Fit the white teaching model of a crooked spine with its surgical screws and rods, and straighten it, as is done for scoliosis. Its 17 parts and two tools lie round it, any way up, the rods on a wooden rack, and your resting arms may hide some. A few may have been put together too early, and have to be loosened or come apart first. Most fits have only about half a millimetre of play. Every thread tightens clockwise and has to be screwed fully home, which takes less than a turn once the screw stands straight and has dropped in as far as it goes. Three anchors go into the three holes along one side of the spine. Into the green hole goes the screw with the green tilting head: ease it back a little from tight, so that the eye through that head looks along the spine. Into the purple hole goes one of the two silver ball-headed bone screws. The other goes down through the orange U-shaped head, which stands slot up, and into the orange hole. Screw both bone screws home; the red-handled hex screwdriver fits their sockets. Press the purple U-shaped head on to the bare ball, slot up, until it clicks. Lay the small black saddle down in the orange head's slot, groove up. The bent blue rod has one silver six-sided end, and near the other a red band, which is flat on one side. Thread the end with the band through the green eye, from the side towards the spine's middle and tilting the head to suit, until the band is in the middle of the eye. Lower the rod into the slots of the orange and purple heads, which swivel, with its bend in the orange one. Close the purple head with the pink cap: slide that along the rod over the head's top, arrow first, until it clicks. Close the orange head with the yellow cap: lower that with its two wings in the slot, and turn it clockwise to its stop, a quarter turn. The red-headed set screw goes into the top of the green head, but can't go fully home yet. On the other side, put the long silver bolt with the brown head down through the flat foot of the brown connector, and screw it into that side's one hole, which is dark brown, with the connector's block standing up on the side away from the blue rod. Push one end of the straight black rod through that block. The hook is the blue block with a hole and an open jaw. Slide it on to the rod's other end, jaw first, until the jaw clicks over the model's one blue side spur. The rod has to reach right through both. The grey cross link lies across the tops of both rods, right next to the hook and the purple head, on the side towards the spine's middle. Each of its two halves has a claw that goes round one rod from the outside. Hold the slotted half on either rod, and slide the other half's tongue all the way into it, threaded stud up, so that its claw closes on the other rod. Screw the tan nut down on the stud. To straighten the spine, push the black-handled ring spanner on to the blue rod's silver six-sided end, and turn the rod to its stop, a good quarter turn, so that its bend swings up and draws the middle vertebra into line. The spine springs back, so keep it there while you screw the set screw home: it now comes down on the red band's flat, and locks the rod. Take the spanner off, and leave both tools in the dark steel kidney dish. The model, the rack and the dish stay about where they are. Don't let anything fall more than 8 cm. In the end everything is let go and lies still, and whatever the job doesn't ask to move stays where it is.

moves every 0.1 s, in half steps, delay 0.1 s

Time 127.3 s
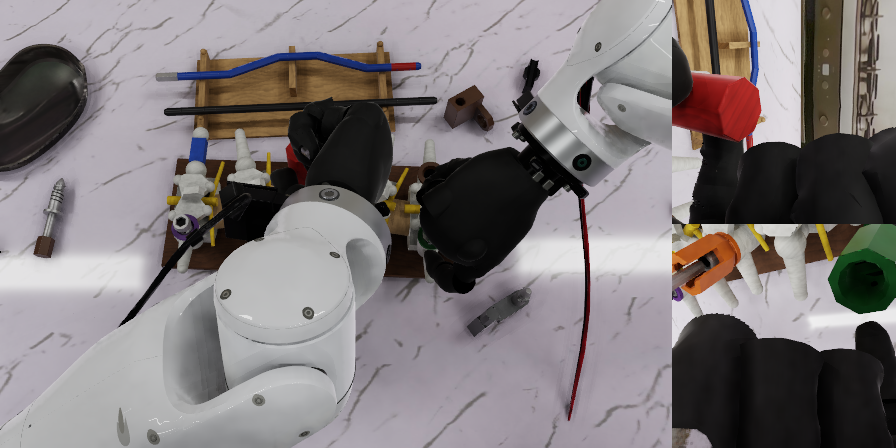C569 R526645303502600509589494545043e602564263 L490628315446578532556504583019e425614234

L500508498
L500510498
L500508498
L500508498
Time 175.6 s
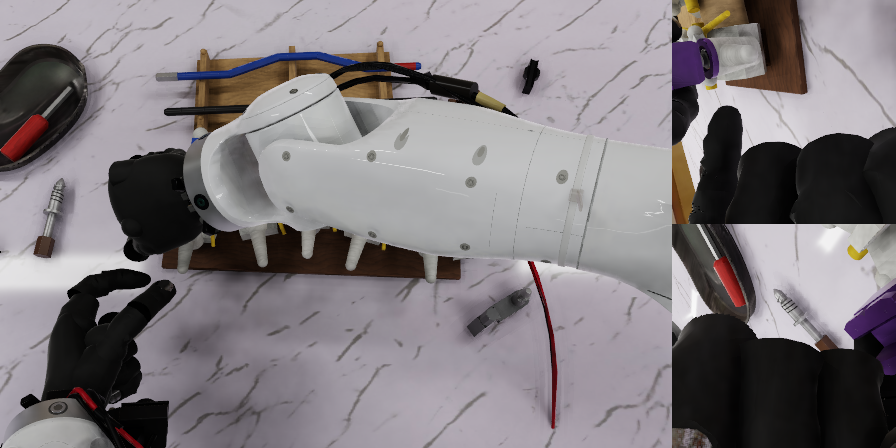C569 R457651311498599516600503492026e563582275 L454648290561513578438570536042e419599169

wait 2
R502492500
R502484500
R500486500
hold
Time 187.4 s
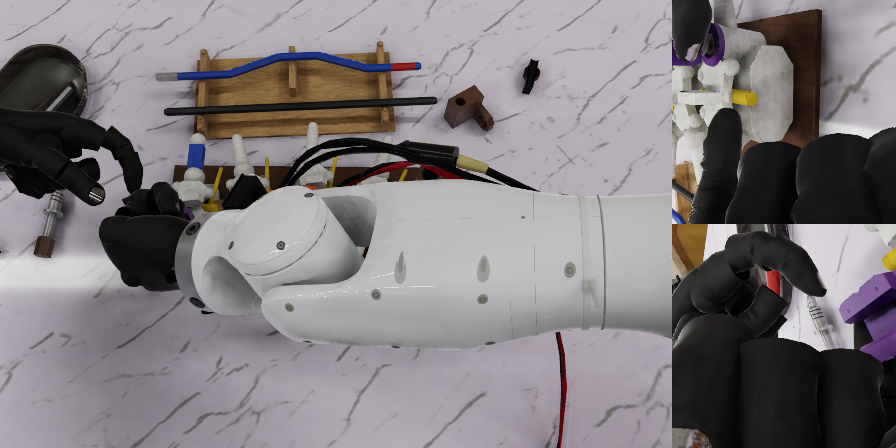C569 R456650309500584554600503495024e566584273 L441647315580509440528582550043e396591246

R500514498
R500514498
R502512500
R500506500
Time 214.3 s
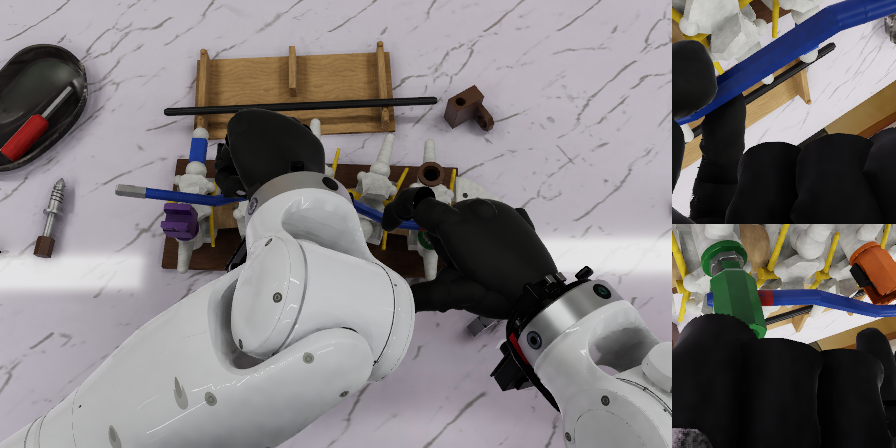C569 R511636294415553504487486402050e616582225 L484642314495600505470494595007e430615234

L504502498e516508484
L500504498
hold
hold
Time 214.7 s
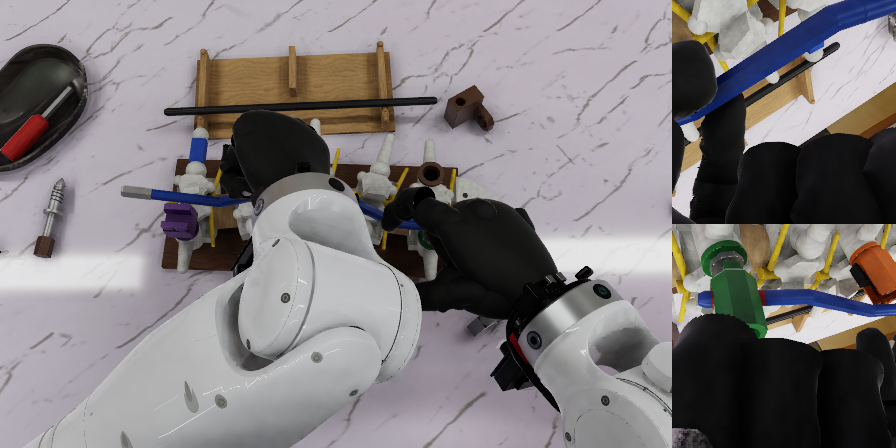C569 R511636294415553504487486402050e616582225 L484643313495600505470494595007e432616232

hold
L498508500499500494497
L496518500499500488497
L492520499500498486497
L492518499499500488497e496506467
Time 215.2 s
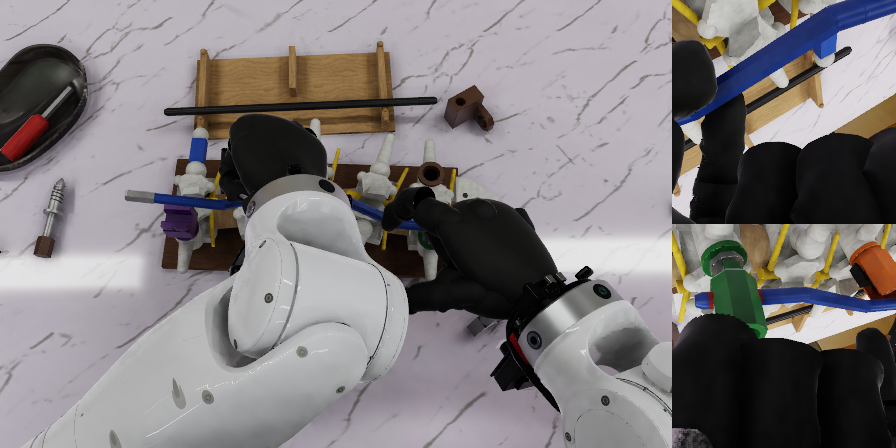C569 R511636294415553504487486402050e616582225 L484645314501600505470496595007e431616231

L492516499499500488497e498508466
L494518497498498486497
L494516499499498488497
L494514499499500490497
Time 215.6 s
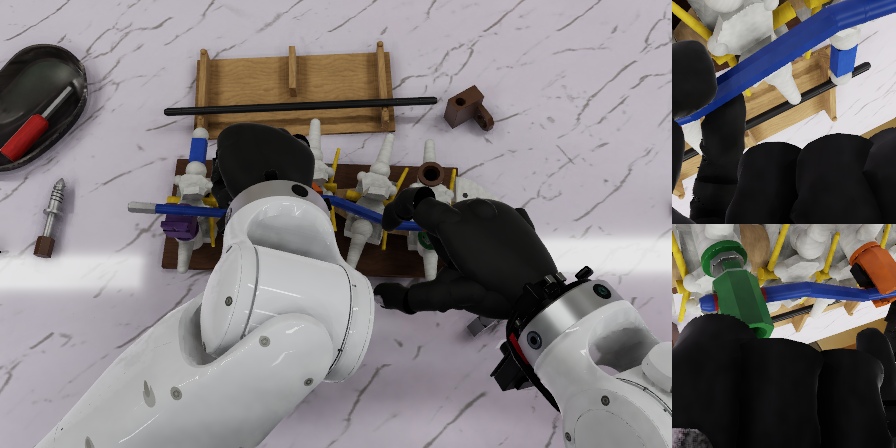C569 R511636294415553504487486402050e616582225 L483649314511599504469499595007e429617225

L496514500499500492497
L496512500499500492497
L498508498
L496502498
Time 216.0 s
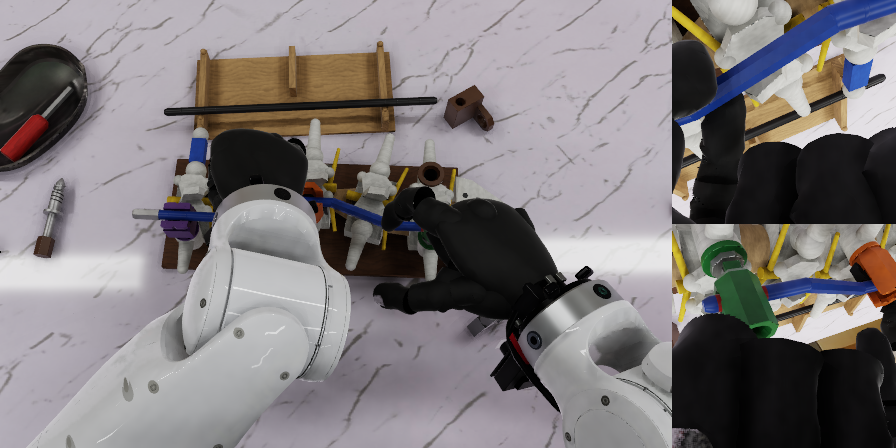C569 R511636294415553504487486402050e616582225 L483651314516599503470502595007e428617224

hold
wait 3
L500500500500500500521
L500500500500498500521
L500500500500498500512
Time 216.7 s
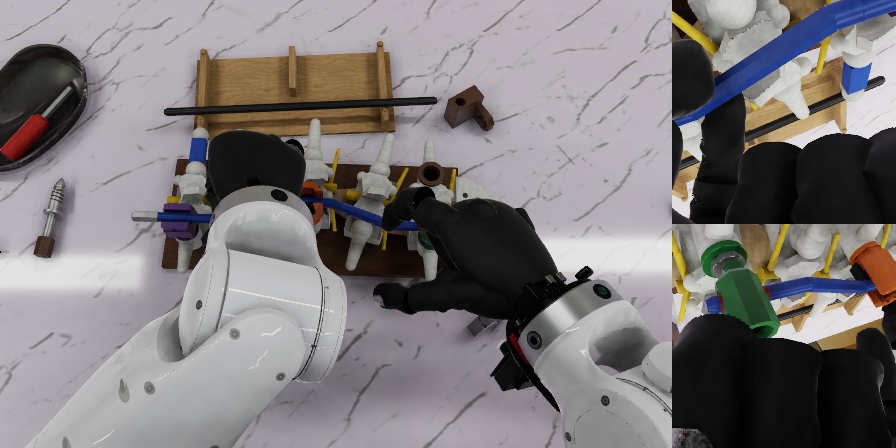C569 R511636294415553504487486402050e616582225 L483651313516599503469502595019e427617224

hold
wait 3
R525502511501498488500 L496478500
R548504524503494478500 L492454499
R581504544508492463500 L464444500505514493528
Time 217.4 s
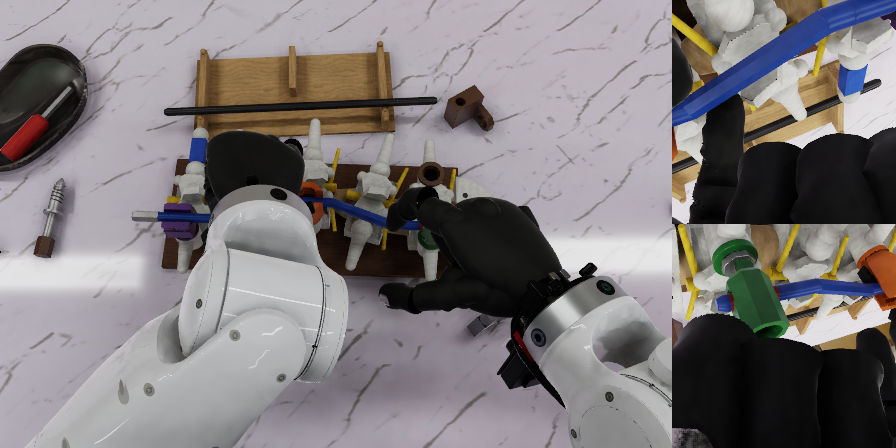C569 R514636295418557502488487402050e617580225 L482649313516599502469503595019e425616223

R602506556512488453500 L434452496508524487528
R619514567513488445500 L396470492512530485515
R623520569513486443500 L389482489512536483500
R623524567513486445500 L375496487512536485500
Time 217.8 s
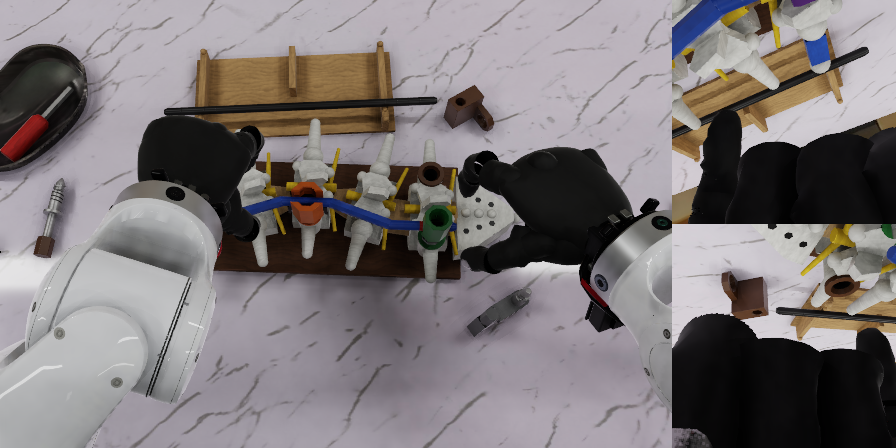C569 R537640307447585501496499400050e621570226 L468641311531595503493499600047e404606214

R625524565513488445500 L373502487512536485500
R623526563513488445500 L373512487510536485500
R623526565511486445500 L373520487508536487500
R623528563511486445500 L381524488505532489500
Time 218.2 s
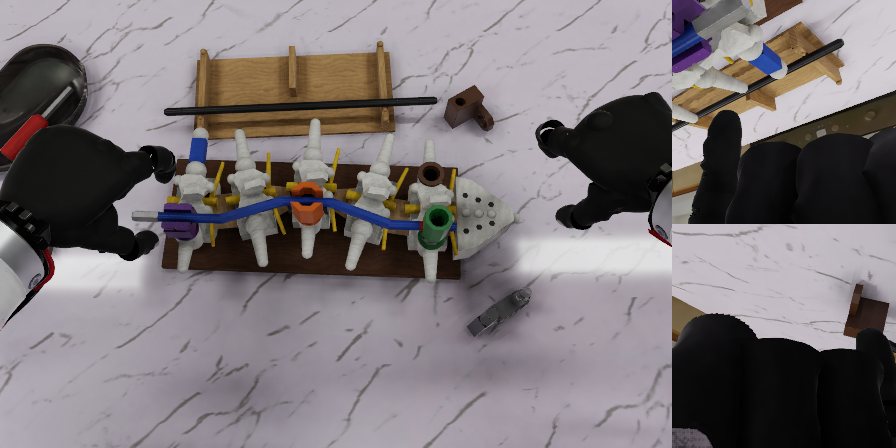C569 R559644318479598505507507400050e622566228 L449641309543590501518491598047e385588204

R621526563511488445500 L391522489505528489500
R622528561511488445500 L418516492505520491500
R622528561511488445500 L438512497503514494500
R624530559511488445500 L470506498500508496500
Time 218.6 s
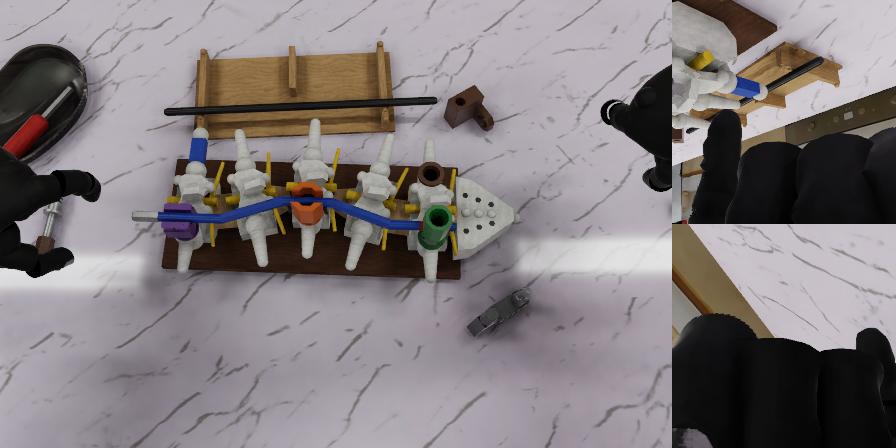C569 R583649331518597514521510403050e620567231 L432644307551586495535484592047e380579203

R622532559511488445500 L485502504
R620532559509488445500
R618532556508488447500
R601532546507490457500
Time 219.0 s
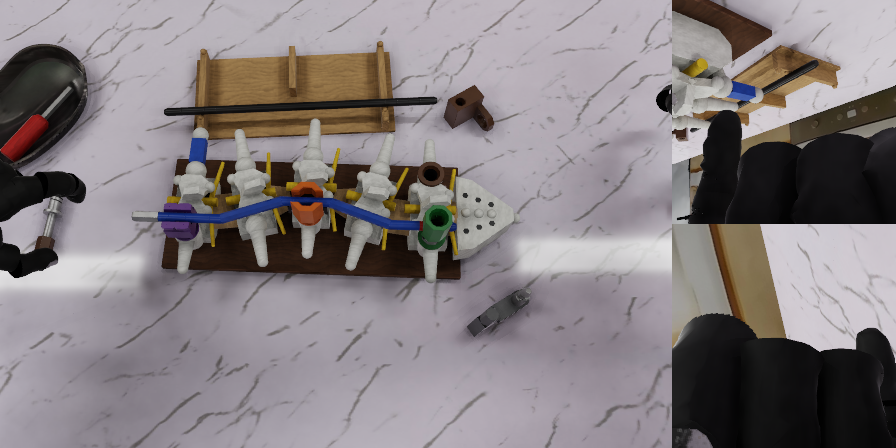C569 R610656345556578527536506407050e616572238 L429644307552586495537483592047e380579204

R588536537506494464500
R559534525505496474500
R541530515502496482500
R522518505499498492500
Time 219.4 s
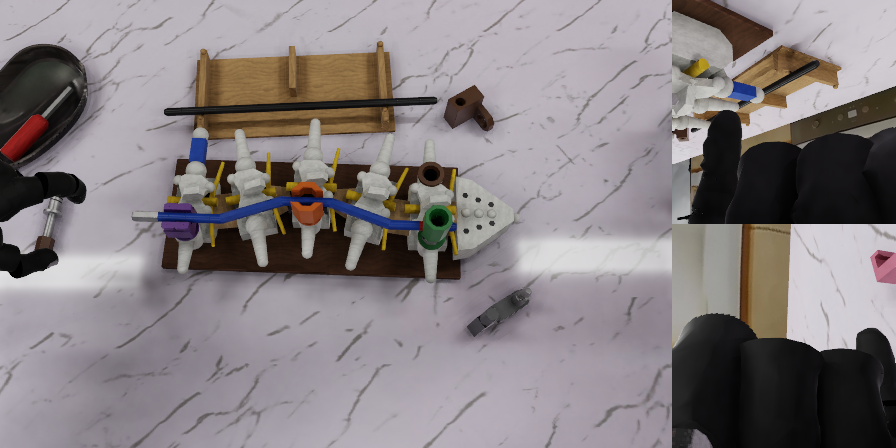C569 R622661351568566532540503409050e612577244 L429644307552585495537484591047e380579204

R510508499
hold
hold
hold
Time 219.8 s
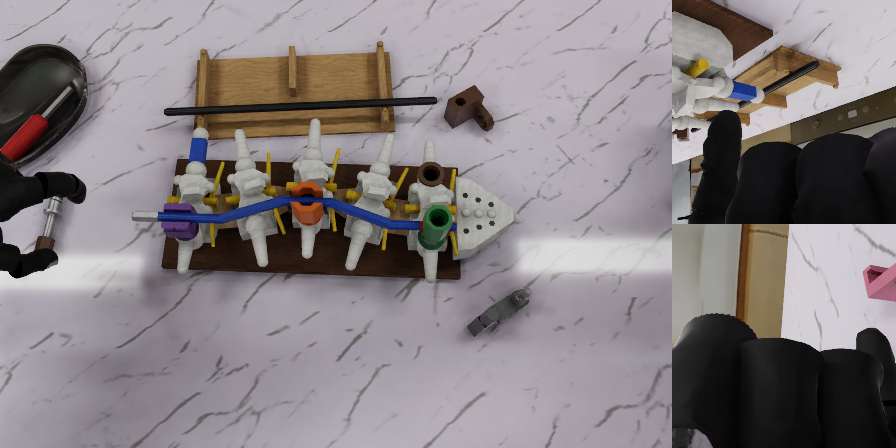C569 R623663351570564532541502409050e610579245 L429644307552585494537484591047e380579204

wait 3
R512496516
R524490533
R530496536
R527506527500502498500
R520520515
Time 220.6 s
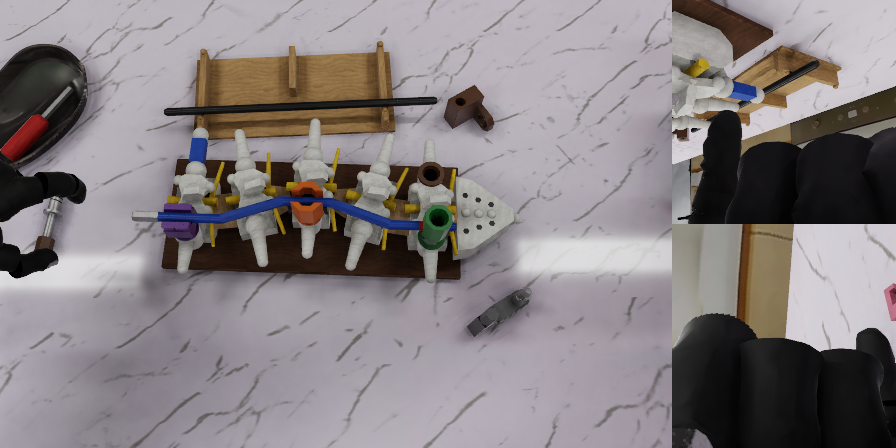C569 R627664357569564532541501409050e606581249 L429644307552585494537484591047e380579204

R517524508
R514526504
R514528502
R510516501
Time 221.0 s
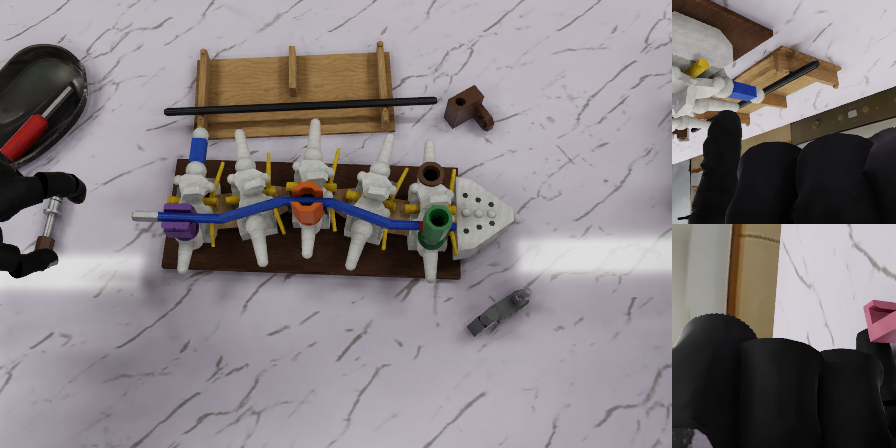C569 R629668359570564532541501409050e602584252 L429644307552585494537484591047e380579204

R508506499
R505506495498502500467
R503506494498502500467
R502502496498500500486
